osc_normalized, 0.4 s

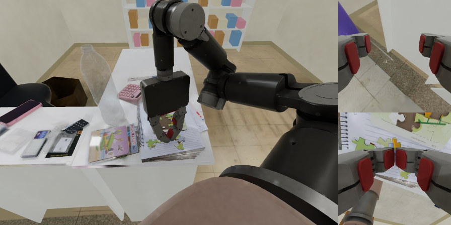R 334 -305 19, -9 4 -99, -30 -96 -1, 8. L 607 413 -226, 74 0 -68, -1 -100 -2, 105. Base. Head -44 45. Camera 59 -54 532, 52 -48 -70, -68 -73 0

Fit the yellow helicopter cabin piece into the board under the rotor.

[0.003, 0.036, 0.000, 0.009, -0.005, -0.448, 0.85, 0.000, 0.000, 0.000, 0.000, 0.000, 0.000, -1.00, 0.000, 0.000, 0.000, 0.000, 0.000]
